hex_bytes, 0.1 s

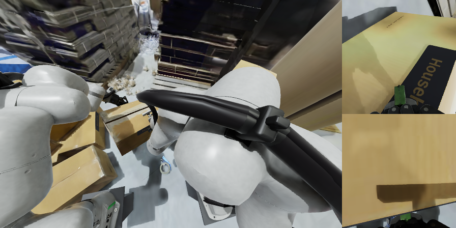R -67 715 350, -16 93 34, 75 -11 65, 0. L -309 715 553, 72 68 13, 56 -68 48, 0. Camera 1163, 8 82 56, 100 -9 0

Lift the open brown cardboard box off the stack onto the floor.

7C878E88D7F37F1817FFD8227628448377F77F4FFD
